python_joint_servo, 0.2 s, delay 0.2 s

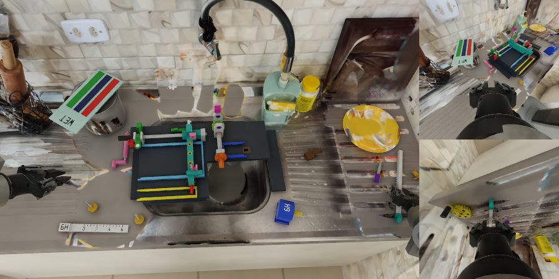R joints -154 10 94 98 -82 20 -18, 448 -650 10, 65 -25 -72, 35 94 0, 30. L joints -110 -30 163 -114 -94 26 22, 468 305 159, 48 -38 -79, -64 -77 -1, 22. Camera 126 -62 952, 48 -2 -88, -4 -100 0
right.servo_j([-2.694, 0.171, 1.641, 1.710, -1.423, 0.355, -0.313])
right.gripper.move(0.030)
left.servo_j([-1.925, -0.522, 2.847, -1.984, -1.633, 0.456, 0.380])
left.gripper.move(0.022)

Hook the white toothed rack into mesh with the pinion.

right.servo_j([-2.679, 0.157, 1.621, 1.695, -1.421, 0.347, -0.310])
right.gripper.move(0.029)
left.gripper.move(0.021)
